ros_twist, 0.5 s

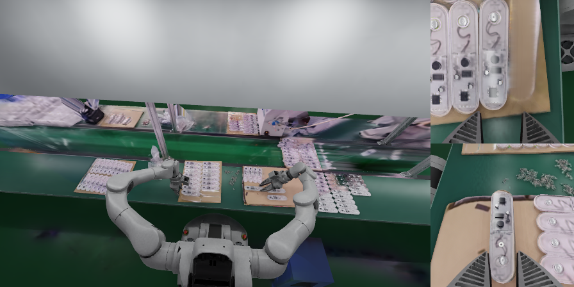R 530 -322 60, -2 58 -81, 100 2 0, 34. L 472 280 33, 0 0 -100, -100 10 0, 49. Camera -99 -4 1255, 65 3 -76, 7 -100 2

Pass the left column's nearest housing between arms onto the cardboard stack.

right_twist: {linear: {x: 0.002, y: -0.002, z: -0.019}, angular: {x: 0.00, y: -0.01, z: 0.00}}
right_gripper: {position: 0.027}
left_twist: {linear: {x: 0.000, y: 0.000, z: 0.000}, angular: {x: 0.00, y: 0.00, z: 0.00}}
left_gripper: {position: 0.048}
